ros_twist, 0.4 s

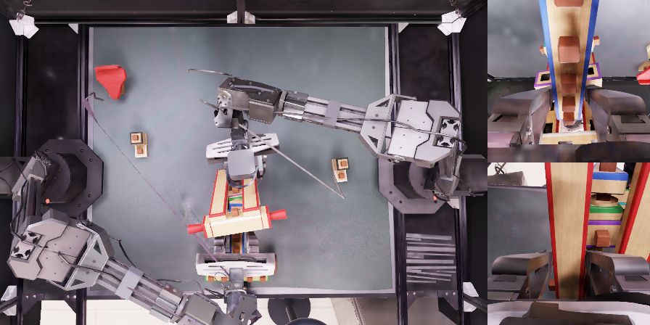R -15 -19 153, -78 -17 -60, -16 98 -7, 31. L -95 9 189, 77 -1 -63, 2 100 0, 31. Camera 0 -1 846, 4 -1 -100, -1 -100 1

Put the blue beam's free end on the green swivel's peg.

right_twist: {linear: {x: 0.002, y: 0.003, z: 0.010}, angular: {x: 0.00, y: 0.00, z: 0.00}}
right_gripper: {position: 0.000}
left_twist: {linear: {x: 0.001, y: -0.001, z: -0.015}, angular: {x: 0.00, y: 0.00, z: 0.00}}
left_gripper: {position: 0.000}
